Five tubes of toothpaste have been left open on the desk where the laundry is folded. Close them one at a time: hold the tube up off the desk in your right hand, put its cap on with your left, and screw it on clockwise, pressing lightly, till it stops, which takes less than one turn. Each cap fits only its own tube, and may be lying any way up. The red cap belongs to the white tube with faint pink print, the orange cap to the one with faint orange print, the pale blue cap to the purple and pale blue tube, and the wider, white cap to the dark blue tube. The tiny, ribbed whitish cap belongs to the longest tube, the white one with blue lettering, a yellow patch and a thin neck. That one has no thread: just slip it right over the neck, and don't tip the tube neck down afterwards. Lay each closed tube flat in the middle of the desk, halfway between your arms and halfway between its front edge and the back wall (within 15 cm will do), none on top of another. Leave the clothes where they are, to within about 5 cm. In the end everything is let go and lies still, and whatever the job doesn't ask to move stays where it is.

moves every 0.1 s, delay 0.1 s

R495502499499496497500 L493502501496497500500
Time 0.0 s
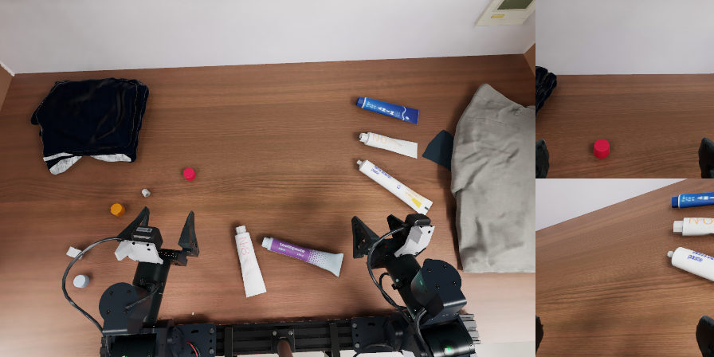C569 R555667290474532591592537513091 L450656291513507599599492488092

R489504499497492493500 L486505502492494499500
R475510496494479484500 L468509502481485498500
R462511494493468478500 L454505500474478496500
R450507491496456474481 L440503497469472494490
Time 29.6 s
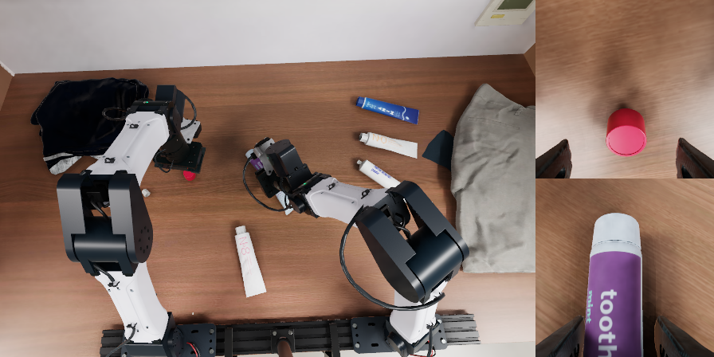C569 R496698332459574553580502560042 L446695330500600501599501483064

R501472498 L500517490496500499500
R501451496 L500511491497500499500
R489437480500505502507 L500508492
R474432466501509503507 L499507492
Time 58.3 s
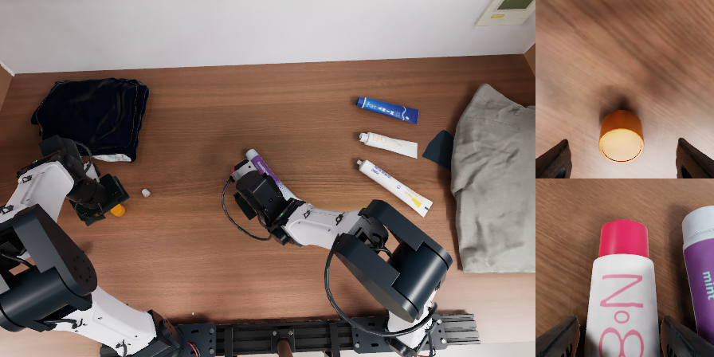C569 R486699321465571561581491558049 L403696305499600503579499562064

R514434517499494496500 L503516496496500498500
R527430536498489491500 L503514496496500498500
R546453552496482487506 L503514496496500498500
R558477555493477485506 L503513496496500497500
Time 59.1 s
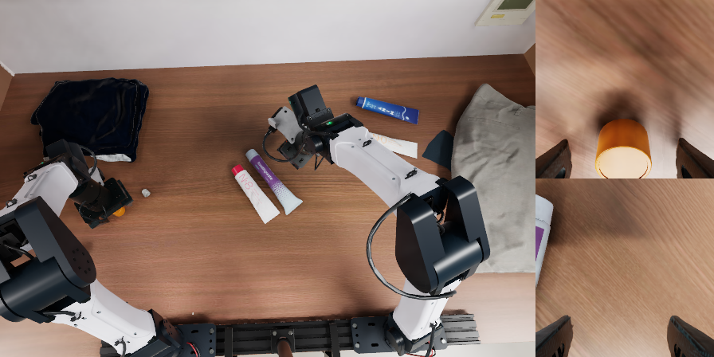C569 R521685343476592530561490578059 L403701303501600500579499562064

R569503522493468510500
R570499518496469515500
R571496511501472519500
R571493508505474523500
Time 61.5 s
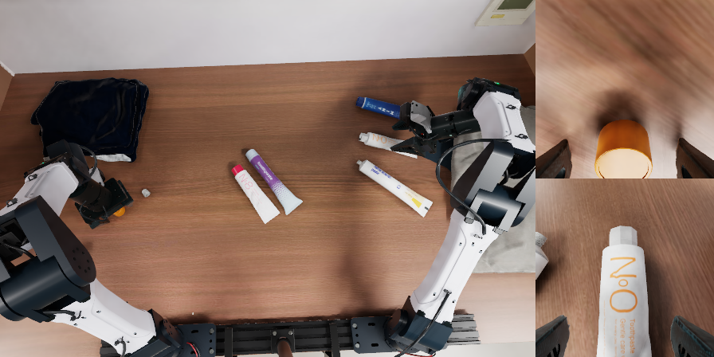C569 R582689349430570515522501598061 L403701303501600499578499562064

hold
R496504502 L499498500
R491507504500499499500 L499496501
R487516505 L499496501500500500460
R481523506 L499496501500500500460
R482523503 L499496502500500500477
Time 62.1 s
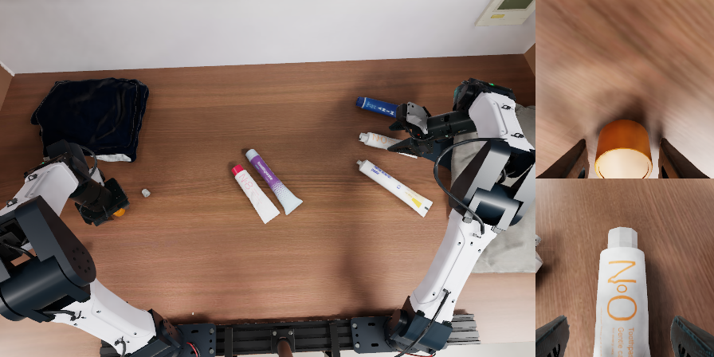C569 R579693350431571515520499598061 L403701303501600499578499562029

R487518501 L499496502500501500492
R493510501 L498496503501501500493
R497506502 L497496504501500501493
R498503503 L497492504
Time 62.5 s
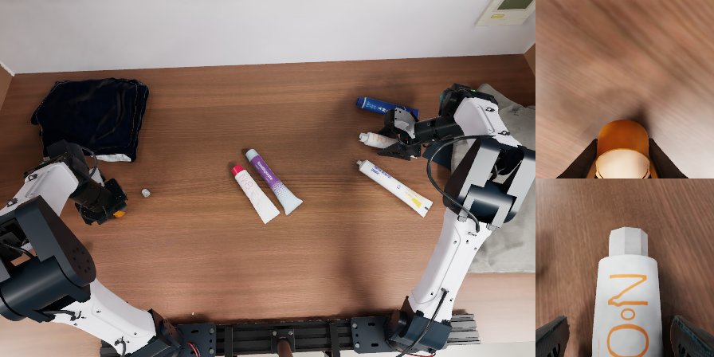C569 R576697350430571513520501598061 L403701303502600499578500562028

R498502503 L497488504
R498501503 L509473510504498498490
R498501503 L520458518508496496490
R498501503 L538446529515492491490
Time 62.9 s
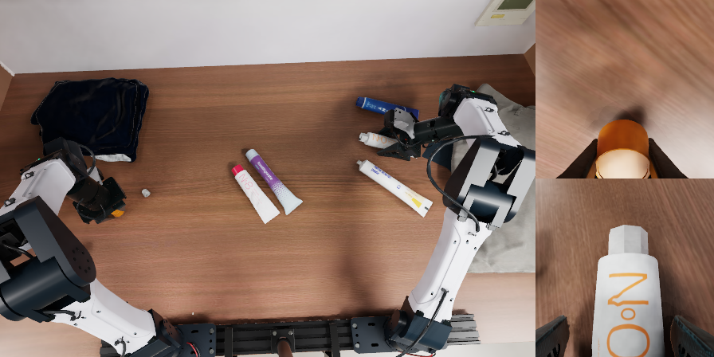C569 R576698350430571513520502598061 L404698302504600496578500563028

R498501503 L556437540521489487490
R498501502 L569435539521487481490
L576436533519486476490
L580440527515486471490
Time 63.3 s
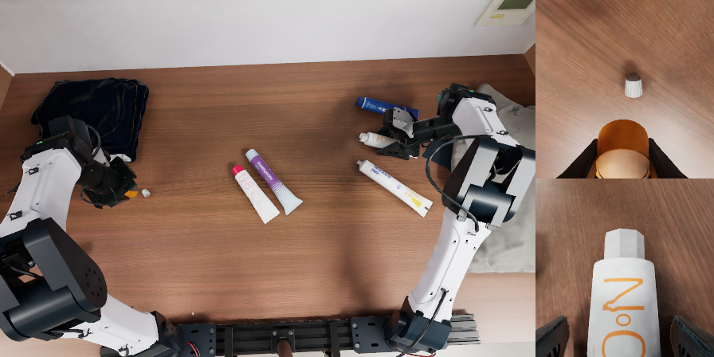C569 R575698351431571514521502598061 L423680313517598513570478568028

L583441524513486468490
L588445522508488465490
L591447521505489462490
L594454521499492460490
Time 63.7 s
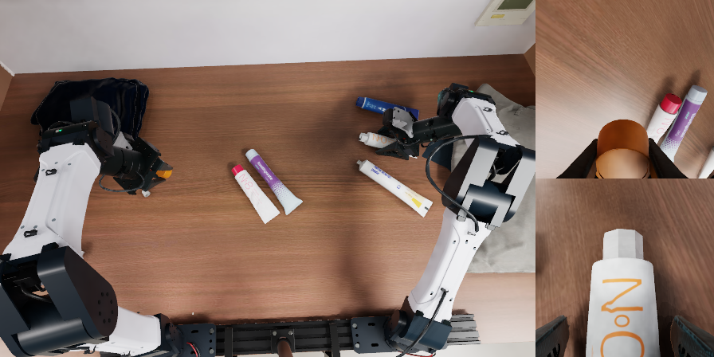C569 R575698351431571514521502598061 L449667319543587523552455573028

L595459520495494458490
L596469518488497456490
L597482513480500455490
L587489504475503460490
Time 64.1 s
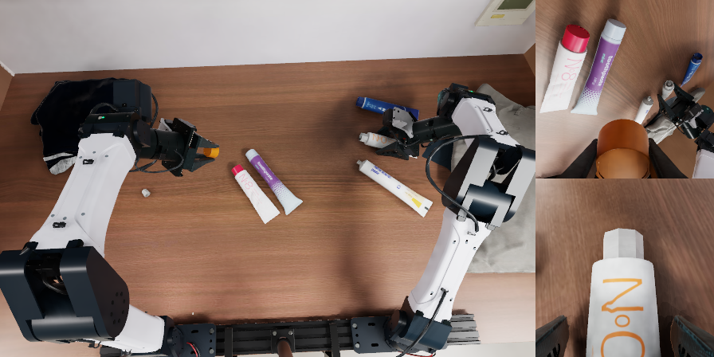C569 R575698351431571514521502598061 L478660327572566521530443577028

L576487497475504465490
L552483496482503474490
L533483495487503482490
L517485496492502488490
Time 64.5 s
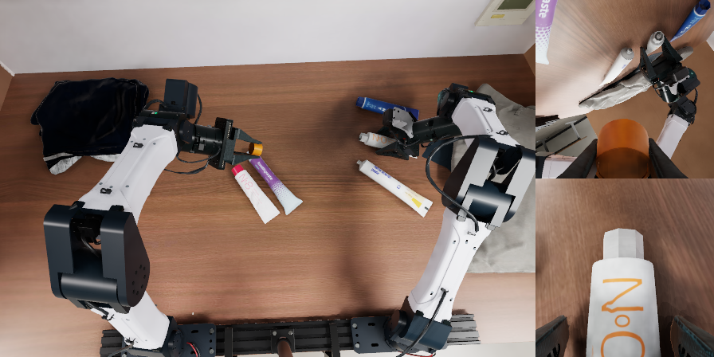C569 R575698351431571514521502598061 L495660327586550507520453586028

L510488498497502492490
L508490498499502494490
L507491499500502495490
L507492499500502496490
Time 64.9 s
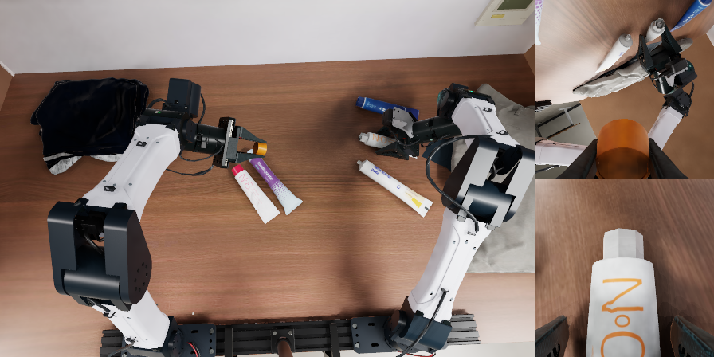C569 R575698351431571514521502598061 L497659326589546505517457588028

L507492499500502496490
L506494499500502496490
L503497499
L501498500
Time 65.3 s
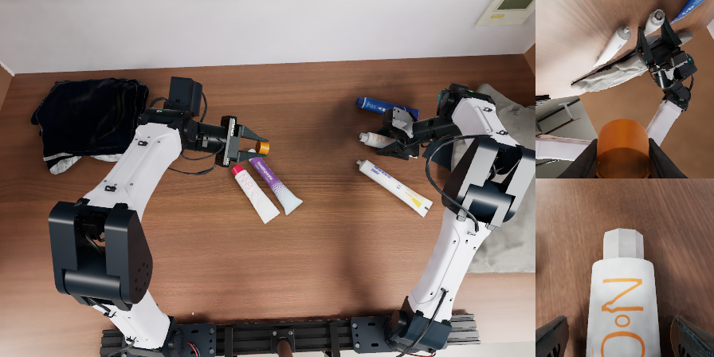C569 R575698351431571514521502598061 L498657326590543504517456588028

hold
hold
hold
hold
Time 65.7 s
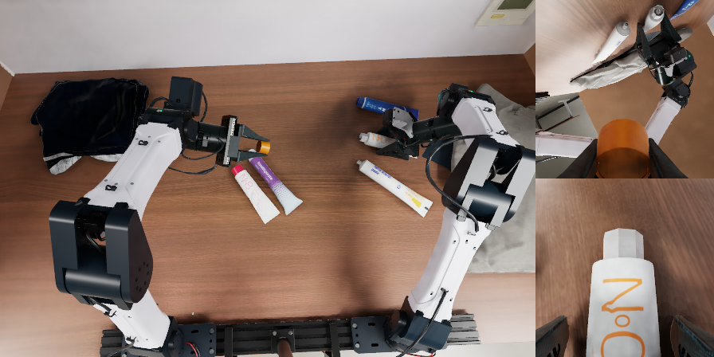C569 R575698351431571514521502598061 L499656326591542503517456588028

hold
R500500500500499500460 L501501500
R500500500500499500460 L502501500501499501490
R500500500501499500477 L503501499
R501499501501499500482 L504502497
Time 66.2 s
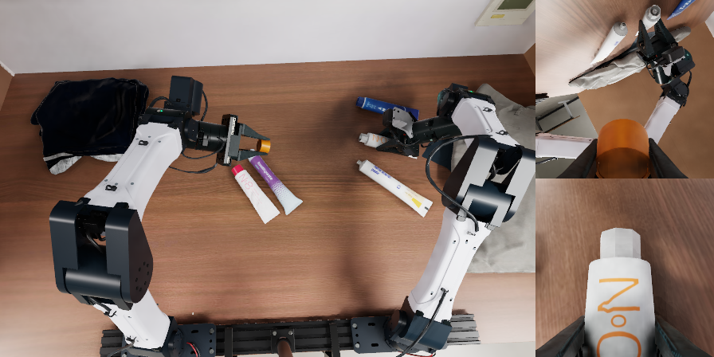C569 R575698351431571514521502598037 L500656327591542504517454587028

R500495500500500500481 L502503495
R500491501500500500481 L500504495498499502490
R489476499500498502490 L498504495498499502490
R478461498501497504490 L498504495
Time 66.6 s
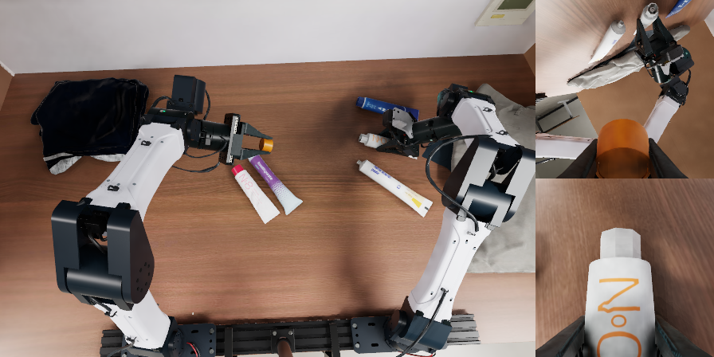C569 R575698349430571511521505598037 L500656327591541504517454587028

R457449496504494507490 L498504495
R440437494507493510490 L498504495
R430428485507492513490 L498504495
R427426480506492515490 L499502496
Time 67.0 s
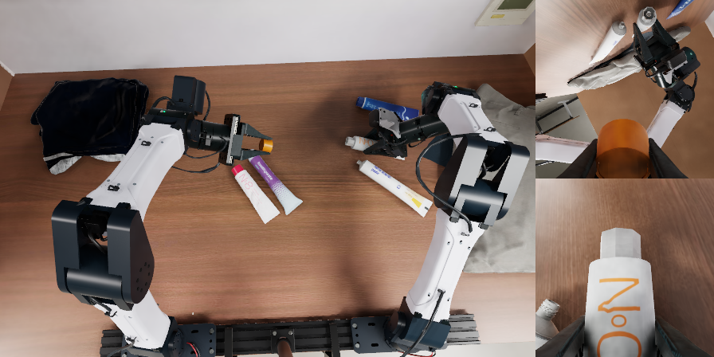C569 R561692346426567504512508599037 L500657327591542504517455588028

R430431473503493516490 L499499497
R433436466501493517490 L499497498
R435445459499493517490 L500496498
R437451456499493517490 L500496499
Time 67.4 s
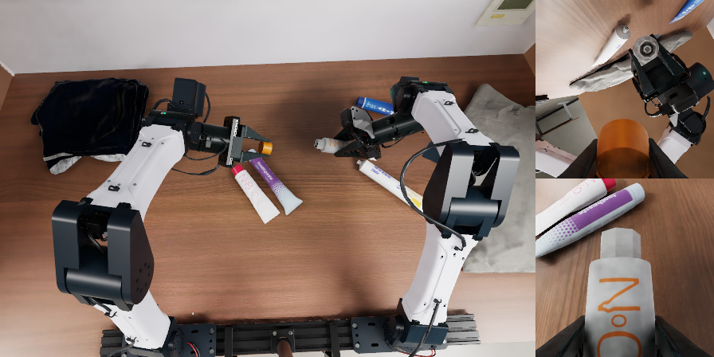C569 R538678336418557494499509600037 L500657326590543504517456588028

R445462470501496513490 L500498499
R453469485501500510490
R469471495500503507490
R482471495498504505490
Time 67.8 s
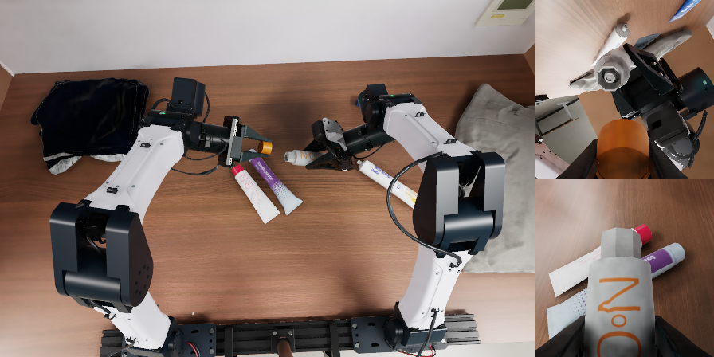C569 R520674327414550488490507599037 L500657326590543504517456588028

R492471497499504504490
R496471499501503504490
R496473499502502504490
R496474499503501505490
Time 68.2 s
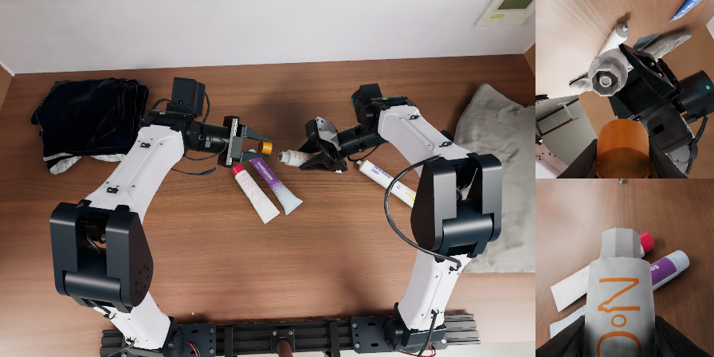C569 R518674327414549488492511599037 L500657326590543504517456588028

R497474499503501505490
R497474499503501505490
R497477499503501504490
R498484499502501503490
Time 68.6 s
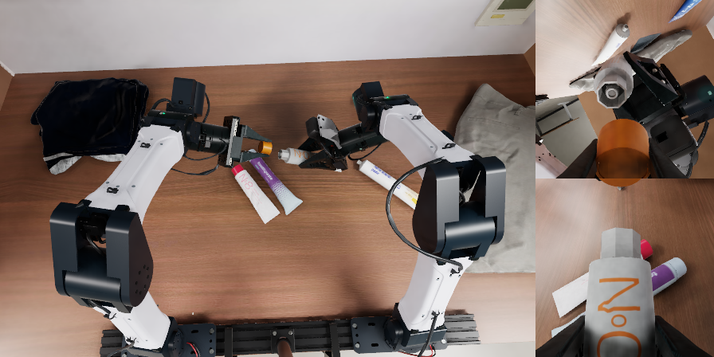C569 R518670327413547489493510599037 L500657326590543504517456588028

R499494499
hold
R500503500
R500502500
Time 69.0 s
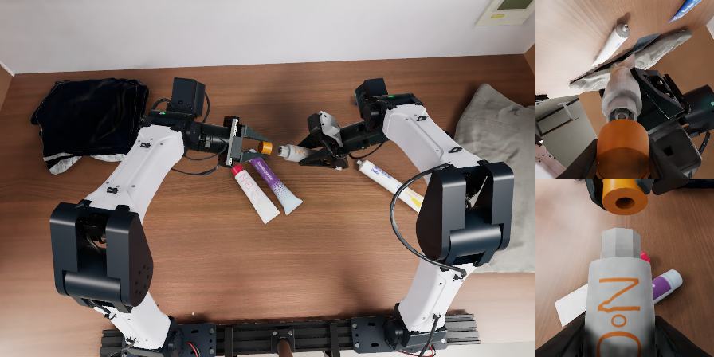C569 R517666326411545490493508599037 L500657326590543504517456588028

R500502500
R500502500
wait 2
L503500500
L506500499500500501490
L510501499
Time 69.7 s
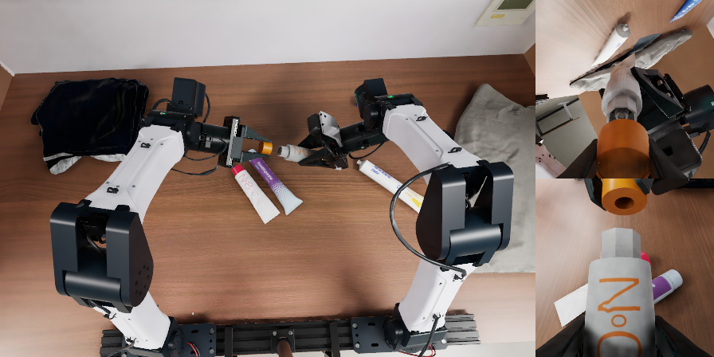C569 R517667326411545490493508599037 L501657326590543504517456588028

L512501501501499502490
L509502502
L505503503
L501502504
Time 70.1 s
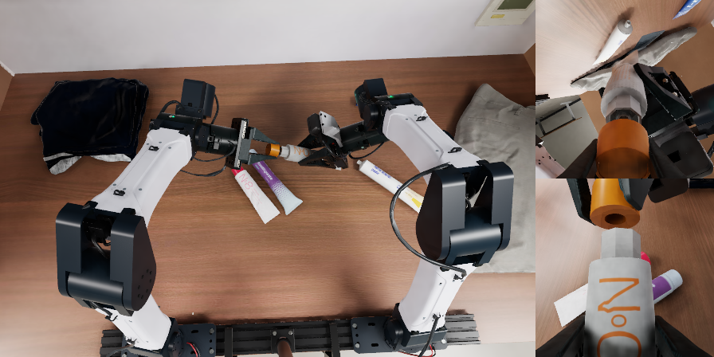C569 R517667326411545490493508599037 L504657325590544503518456588028

L500501504
L499501504
L499501504
L500501503
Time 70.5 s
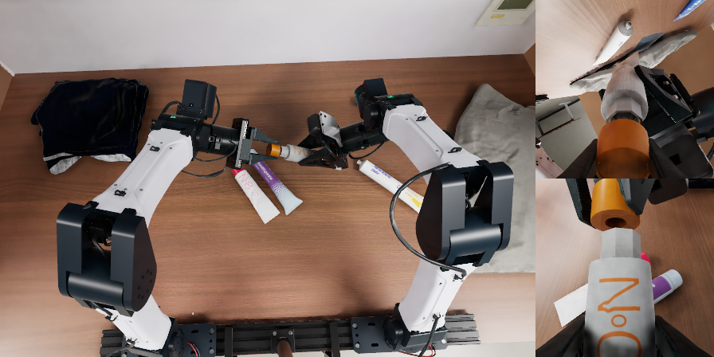C569 R517667326411545490493508599037 L504658325590544504518457588028

L500501503
hold
hold
hold
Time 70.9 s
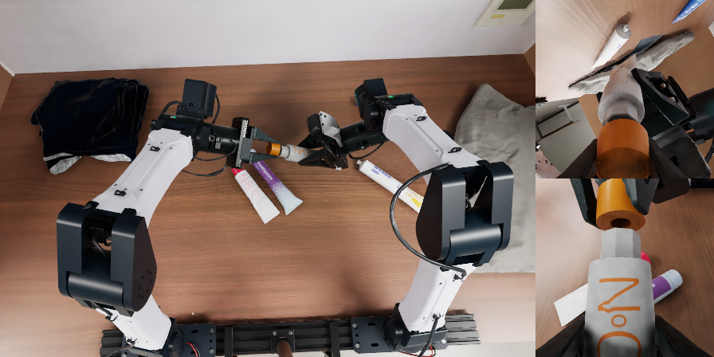C569 R517667326411545490493508599037 L504658326589545505517456588028

hold
L501501500
L503501500
L504502500
L504503500
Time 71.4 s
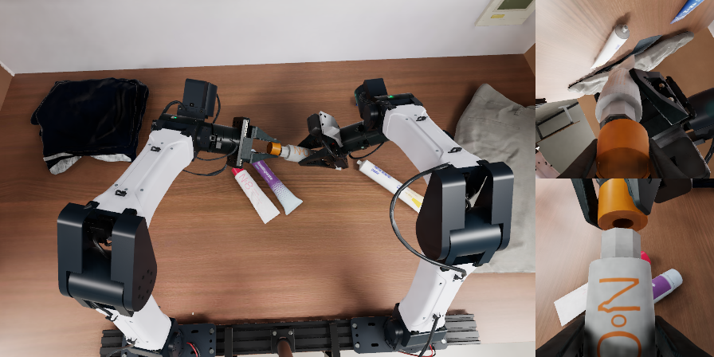C569 R517667326412546490493508599037 L505658326589545505518455588028

L504504500
L504505500
L507506500
L509506499
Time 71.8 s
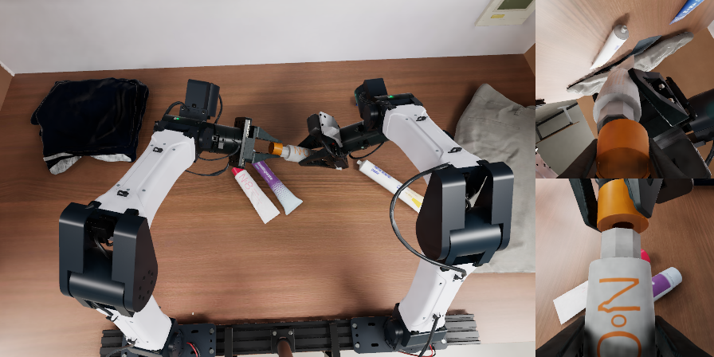C569 R517667327412547491494508599037 L506658326589545506517455588028

R499498499 L509506499
R497498499 L510505499
R497498498 L511505499
R497499498 L511503500
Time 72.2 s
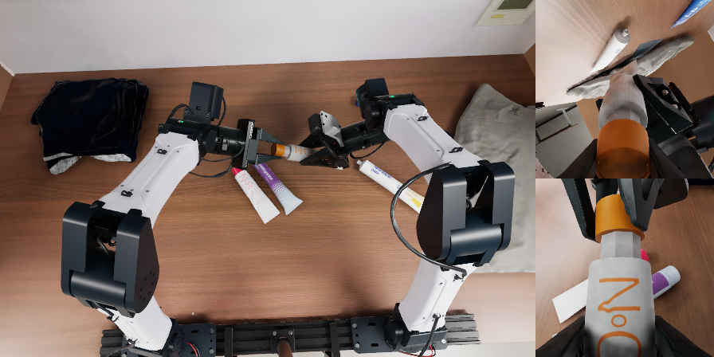C569 R518667327411546491494508599037 L508660326589546506517456588028

R500502499 L508505500
R502504500 L508505501
R502503500 L509505501
R501503500 L508504501
